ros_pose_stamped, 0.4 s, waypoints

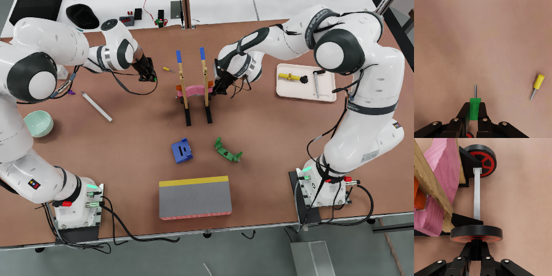R 456 -99 44, -1 53 -85, 100 6 2, 17. L 523 201 102, 7 -23 -97, 95 -29 14, 15. Camera -264 -18 1050, 42 -2 -91, -8 -100 -1
right_pose: {position: {x: 0.4560, y: -0.0989, z: 0.0437}, orientation: {x: -0.659, y: -0.701, z: -0.196, w: 0.191}}
right_gripper: {position: 0.0165}
left_pose: {position: {x: 0.5235, y: 0.2009, z: 0.1022}, orientation: {x: 0.803, y: 0.583, z: -0.042, w: 0.115}}
left_gripper: {position: 0.0152}

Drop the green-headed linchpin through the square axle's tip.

right_pose: {position: {x: 0.4561, y: -0.0990, z: 0.0437}, orientation: {x: -0.659, y: -0.701, z: -0.196, w: 0.191}}
right_gripper: {position: 0.0000}
left_pose: {position: {x: 0.4616, y: 0.1454, z: 0.1294}, orientation: {x: 0.680, y: 0.632, z: -0.242, w: 0.282}}
left_gripper: {position: 0.0002}
